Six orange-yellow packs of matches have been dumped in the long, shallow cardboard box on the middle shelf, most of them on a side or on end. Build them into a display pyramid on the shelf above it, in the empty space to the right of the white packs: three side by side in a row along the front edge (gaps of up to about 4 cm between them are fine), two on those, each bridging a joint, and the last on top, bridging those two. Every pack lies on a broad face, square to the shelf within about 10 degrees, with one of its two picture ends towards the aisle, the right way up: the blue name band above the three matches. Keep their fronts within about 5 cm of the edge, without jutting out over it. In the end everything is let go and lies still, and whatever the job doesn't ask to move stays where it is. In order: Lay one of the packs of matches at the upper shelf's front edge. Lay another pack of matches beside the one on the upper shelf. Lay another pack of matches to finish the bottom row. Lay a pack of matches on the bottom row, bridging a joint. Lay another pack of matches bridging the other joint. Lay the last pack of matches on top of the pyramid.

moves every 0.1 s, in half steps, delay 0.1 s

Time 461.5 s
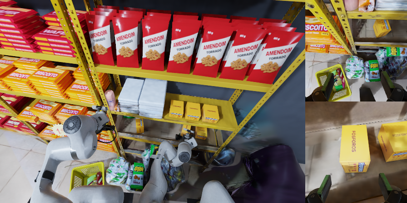C548 R576765388526562574594500467091e509699246 L430687360504587549600500492090e437644209

R500514516e496478535
R501512514
R508518521
R510518519
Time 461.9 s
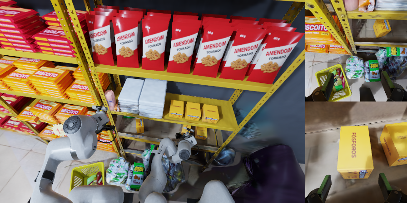C548 R579769394526562574594500467091e509699255 L430687360504587549600500492090e437644209

R503512512e499488526
R501510508e499476526
R503510510
R505510514
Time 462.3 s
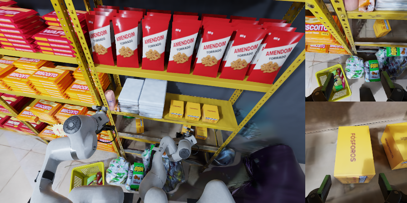C548 R580772397526562574594500467091e509699259 L430687360504587549600500492090e437644209

R503510510
R498508504e501490514
Re501484512
hold
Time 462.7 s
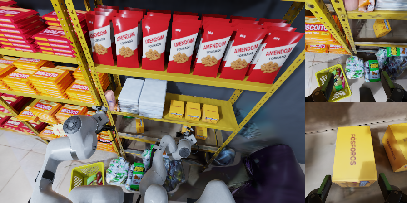C548 R580774399526562574594500467091e509700262 L430687360504587549600500492090e437644209

hold
hold
hold
hold
R502498500500502500460
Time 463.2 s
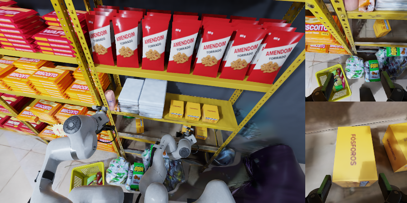C548 R580774399526562574594500467091e509698263 L430687360504587549600500492090e437644209

R502498500500502500460
R500500500500500500460
R500500500500500500460
R497490494502500500460e500482498
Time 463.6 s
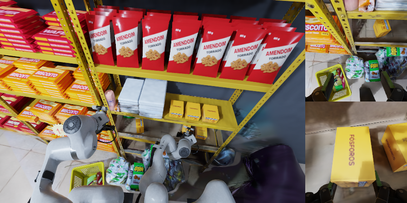C548 R580773399527562574594500466067e509697263 L430687360504587549600500492090e437644209

R495480488504500500460e501478488
R491456475508500497460
R488440465510500495460
R489460473508500497490
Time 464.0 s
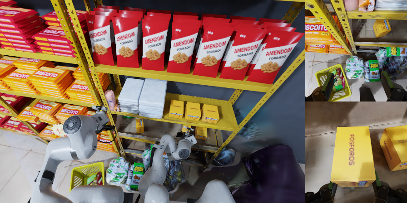C548 R580770397527560575594500466067e509694261 L430687360504587549600500492090e437644209

R495486488
R509502505
R509500507
R498496504
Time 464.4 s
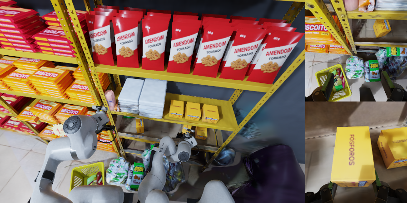C548 R579765393528558577594500466067e509693255 L430687360504587549600500492090e437644209

R496496500
R502496500
R504498502
hold
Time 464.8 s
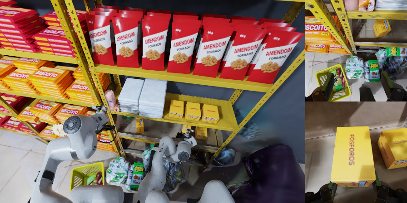C548 R578765393528557577594500466067e509693255 L430687360504587549600500492090e437644209

hold
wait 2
R492476481495488488490
R486450459492476479490
R478432440490470477490
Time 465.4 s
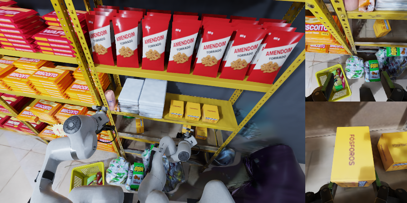C548 R578762392527557577596493471067e509692253 L430687360504587549600500492090e437644209

R475438436488472477490
R478446446484474478490
R481448454483474476490
R481448452481476476490e536436436
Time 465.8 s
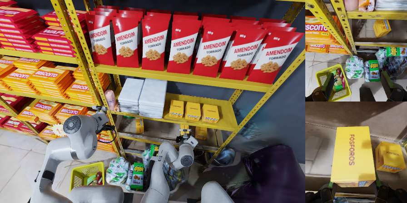C548 R573749381522560577596474493067e514684235 L430687360504587549600500492090e437644209

R477450448483476476490
R472452447481476476490
R474452446483478476490
R472452445483480474490
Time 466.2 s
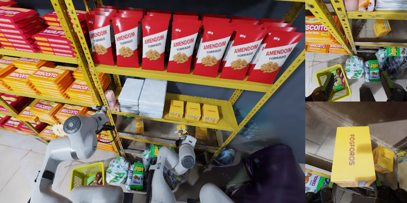C548 R568739372520565573589456515067e523672221 L430687360504587549600500492090e437644209

R468450441487480469490
R465444435491484467490
R467438431494490464490
R472422439500498462490
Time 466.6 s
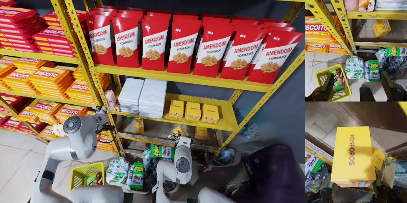C548 R560728360525566571574440531067e538668204 L430687360504587549600500492090e437644209

R474412446506502461490
R482400460510508463490
R484394465512510465490e526556479
R489386475514512464490e506524495
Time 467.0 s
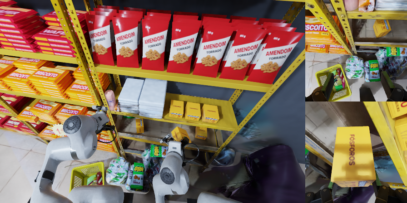C548 R555708350543552574554420526067e549695188 L430687360504587549600500492090e437644209

R490386481515512468490
R497388494515514466490
R499388506516516464490e453508529
R503396534514516464490e436470543
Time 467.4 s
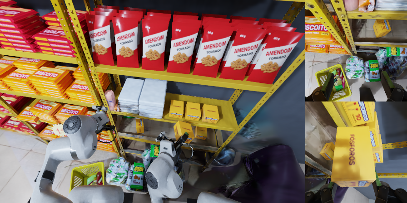C548 R553685347559531574534407512067e547701190 L430687360504587549600500492090e437644209

R503400548511514469490
R508432559508510475490
R509456567506508477490e438468561
R509472567504506481490e451450553
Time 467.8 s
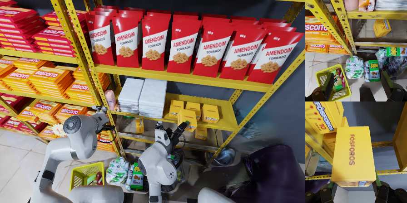C548 R554668355570513571516401503067e534698199 L430687360504587549600500492090e437644209

R504484542501502490490
R504494544499502492490
R507504552501502490490e472472541
R510506561501502492490e469462549
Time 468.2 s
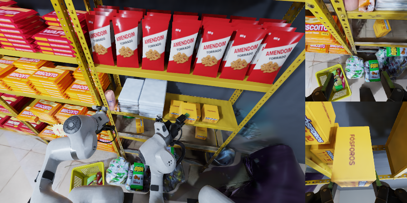C548 R556664367573504569505400501067e526691208 L430687360504587549600500492090e437644209

R507504554502500496490
R501500528500500496490
R500510516e495484513
R502514516e499476510
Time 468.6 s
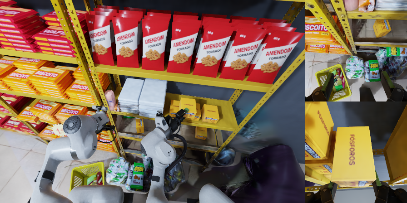C548 R557665376573501568501400500067e521687216 L430687360504587549600500492090e437644209

R502514518
R502510516
R501512514500500498490
R501512512
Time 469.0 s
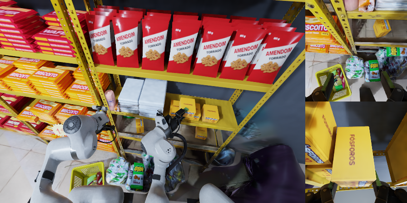C548 R557668379573501568501400500067e520684218 L430687360504587549600500492090e437644209

R501510512e499482508
R501508510500500498490e501478508
R501506508
hold
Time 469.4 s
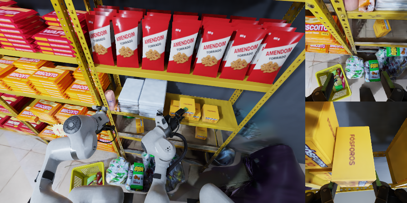C548 R558670381573500568500400500067e520682220 L430687360504587549600500492090e437644209

hold
hold
hold
R500500500500500500524
R500500500500500500524
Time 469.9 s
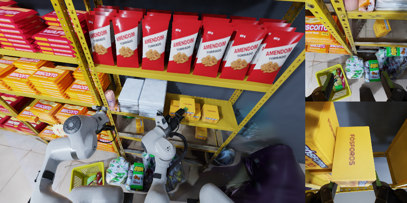C548 R558670381573500568500400500067e520682220 L430687360504587549600500492090e437644209

R500498500500500500524
R500498500500500500517
R507498473500500500508
R514498444e536490444
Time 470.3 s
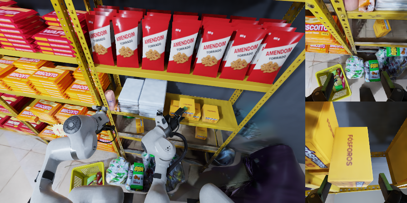C548 R558669381573500568500400500091e521681219 L430687360504587549600500492090e437644209

R519478448e539480448
R517458470
R515448507
R508454519
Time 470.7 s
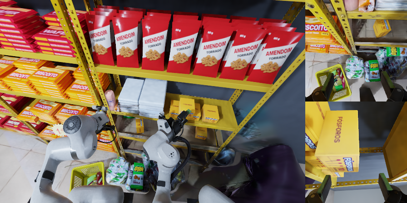C548 R561663373573500568500400500091e526679212 L430687360504587549600500492090e437644209

R500478520
R502494518
R504504524
R505502526
